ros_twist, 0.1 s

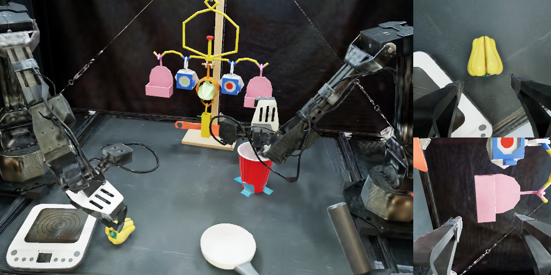R 150 -140 195, 99 16 0, 0 -1 100, 62. L -203 166 69, 35 -20 -91, -49 -87 0, 57. Camera -808 -98 618, 88 9 -47, 12 -99 4

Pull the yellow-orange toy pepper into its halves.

right_twist: {linear: {x: 0.000, y: 0.000, z: 0.000}, angular: {x: 0.00, y: 0.00, z: 0.00}}
right_gripper: {position: 0.063}
left_twist: {linear: {x: 0.022, y: -0.014, z: -0.055}, angular: {x: -0.03, y: -0.08, z: 0.05}}
left_gripper: {position: 0.062}
